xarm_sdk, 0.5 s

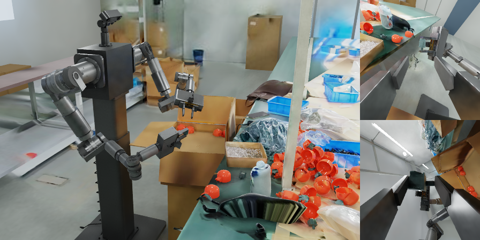R 504 -163 442, 51 84 18, -33 39 -86, 40. L 476 -37 489, 24 -88 -41, -89 -37 28, 38. Camera 1031 -1676 1093, -32 88 -34, 94 34 0
right.set_servo_cartesian([504.1, -162.8, 441.7, -78.1, 28.2, -25.5])
right.set_gripper_position(421)
left.set_servo_cartesian([475.6, -36.9, 488.7, 145.6, -60.6, -36.4])
left.set_gripper_position(406)

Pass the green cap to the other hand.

right.set_servo_cartesian([486.3, -150.6, 442.0, -73.3, 32.4, -22.8])
right.set_gripper_position(293)
left.set_servo_cartesian([480.5, -104.1, 469.9, 142.1, -64.1, -36.1])
left.set_gripper_position(414)
